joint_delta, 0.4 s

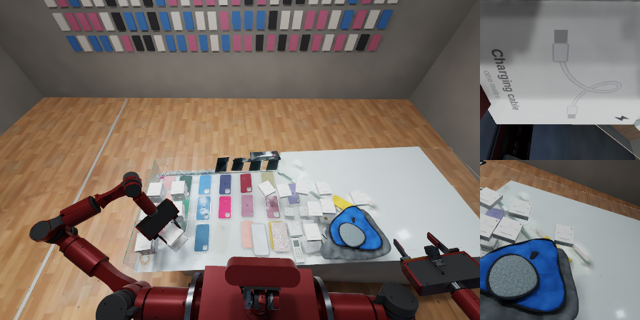R joints 149 26 -52 -130 129 94 33, 182 -496 339, 91 -1 -41, 13 -95 30, 92. L joints -21 30 8 -116 56 -87 69, 274 365 102, -21 -30 -93, 82 -57 0, 73. Camera -65 34 1017, 65 3 -76, 3 -100 -2

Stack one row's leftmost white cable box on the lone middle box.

R500500500500500500500499 L528492511489525524507488
